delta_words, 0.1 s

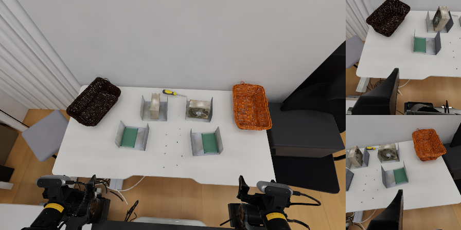R 281 656 84, 6 59 81, 99 7 -12, 100. L -333 671 97, -1 67 74, 100 1 0, 100. Camera 1021, 0 89 46, 100 0 0

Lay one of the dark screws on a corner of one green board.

R right 1 up 3 away 5 tipnear 1 ccw 1 tipright 2 close 40 L right 1 up 4 away 9 tipnear 1 cw 1 tipleft 1 close 40
